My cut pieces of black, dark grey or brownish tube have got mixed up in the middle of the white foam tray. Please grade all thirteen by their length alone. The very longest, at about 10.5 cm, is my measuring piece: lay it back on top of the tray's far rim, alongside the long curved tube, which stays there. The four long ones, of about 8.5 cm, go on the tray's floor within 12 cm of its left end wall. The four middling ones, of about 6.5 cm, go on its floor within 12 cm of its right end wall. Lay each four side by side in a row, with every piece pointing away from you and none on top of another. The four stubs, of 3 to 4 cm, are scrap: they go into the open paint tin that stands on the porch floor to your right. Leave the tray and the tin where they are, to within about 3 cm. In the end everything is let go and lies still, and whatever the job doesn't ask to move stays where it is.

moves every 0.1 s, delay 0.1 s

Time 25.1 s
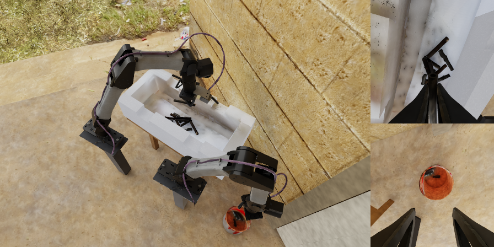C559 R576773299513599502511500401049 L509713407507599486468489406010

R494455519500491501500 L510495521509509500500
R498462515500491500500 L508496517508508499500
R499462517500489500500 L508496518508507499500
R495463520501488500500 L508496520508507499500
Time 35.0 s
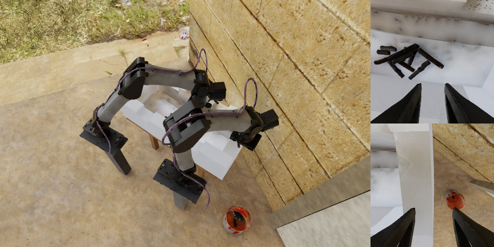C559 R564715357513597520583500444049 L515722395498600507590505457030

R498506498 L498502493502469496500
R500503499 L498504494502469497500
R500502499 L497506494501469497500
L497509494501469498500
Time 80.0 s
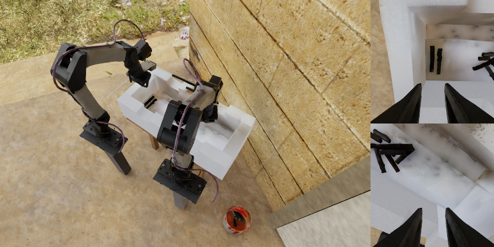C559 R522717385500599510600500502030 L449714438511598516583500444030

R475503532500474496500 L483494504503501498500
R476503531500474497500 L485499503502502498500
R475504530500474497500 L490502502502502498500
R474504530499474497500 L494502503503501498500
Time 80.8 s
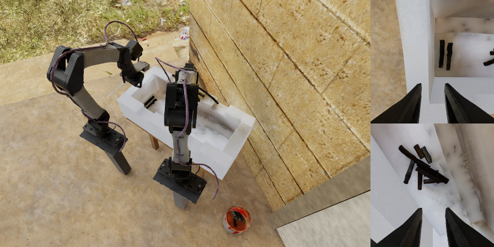C559 R502722404496600505585500553030 L442717438511598516582500443030

R475512526499474498500 L502494506504499498500
R478512523499477498500 L501494505504499498500
R482510518500481498500 L501494504504499498500
R487511514500486498500 L501494504504499498500
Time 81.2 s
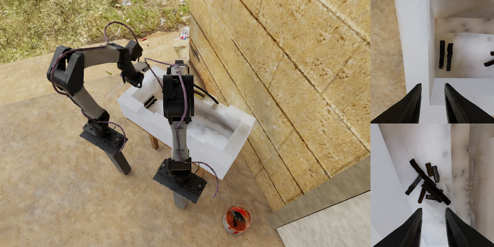C559 R494726412496600502570501572030 L442717438512598516582500442030

R491511511501490499500 L501494504503499498500
R494511509500492499500 L500496503
R495510508501494499500 L500498502
R494509508501494499500
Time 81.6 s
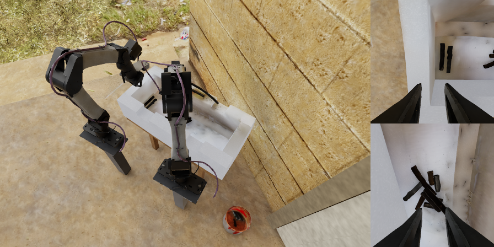C559 R491730414496600501563502578030 L442716439513597519582500443030

R494506507501495499500
R496507505501496499500
R497508504501497499500
R498509504
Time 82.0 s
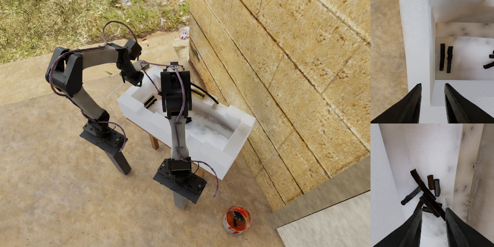C559 R490732415496600501561501579030 L442716439513597519582500443030

R498508501
R499507499
R499506497498498499500
R499505497498498499500
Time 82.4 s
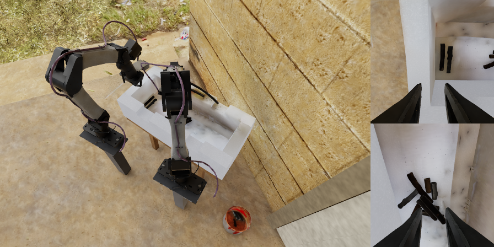C559 R490733417496600503561500579030 L442716439513597519582500443030

R499505497498498499500
R499505497498498499500
R499504497
R499502498
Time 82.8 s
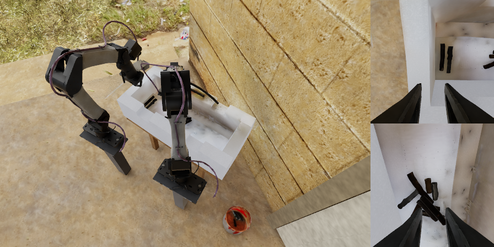C559 R490734417496600502560501580030 L442716439513597519582500443030

hold
hold
hold
hold
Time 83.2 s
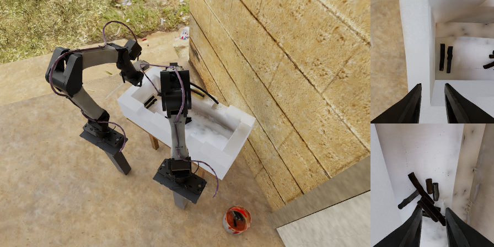C559 R489734416496600502559501580030 L442716439513597519582500443030

R501502498501503500527
R502504498502507501527
R502507497504514502515
R502507500507521503500
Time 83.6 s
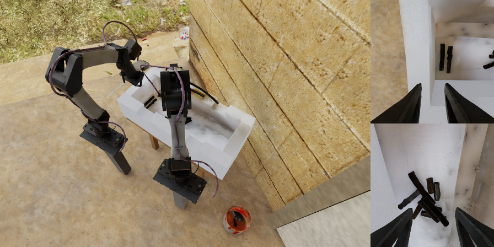C559 R490736415497600501561501579056 L442716439513597519582500443030

R503504504510526505500
R503499509513528505500
R501495514516530506500
R502494516517530507500
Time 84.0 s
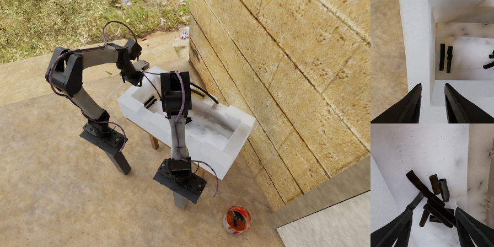C559 R490742411496600503575501566056 L442716439513597519582500443030

R502495516516531507500
R502495516516531507500
R501495517516531507500
R501495517517531507500
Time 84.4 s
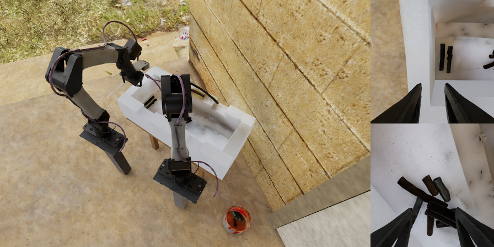C559 R491745409496599512590498544056 L442716439513597519582500443030

R502499518515525506500
R503501519513518504500
R503504516510513503500
R502503513508509502500
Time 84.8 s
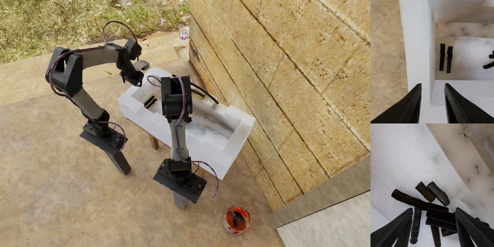C559 R491747411495597522597499526056 L442716439513597519582500443030

R502506511506507502500
R502506510505505501500
R502507510504504501500
R502507509504504501500
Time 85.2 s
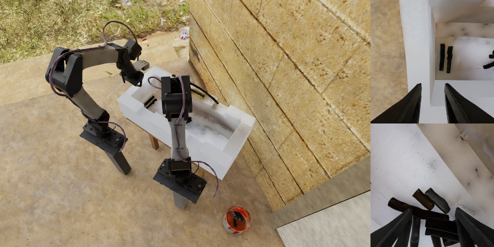C559 R491749412495597525598499522056 L442716439513597519582500443030

R502507508504504501500
R502508509504504501500
R502510510504504501500
R502510510504504501500
R502510510504504501500
R502509510504504501495
R502509510504504501495
R502509510504504501495
